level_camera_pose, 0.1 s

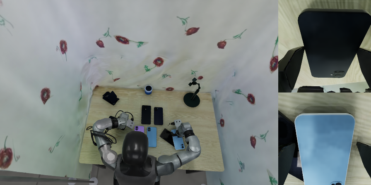R 293 1186 310, 0 100 8, 99 -1 11, 81. L -125 1160 383, -25 96 7, -34 -2 -94, 69. Camera 1206, 1 87 48, 100 -1 0
R573796327500600508599499511081 L469790346475596507466498406069

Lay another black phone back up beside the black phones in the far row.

R573796327500600508599499511082 L473789350476596513448499414029
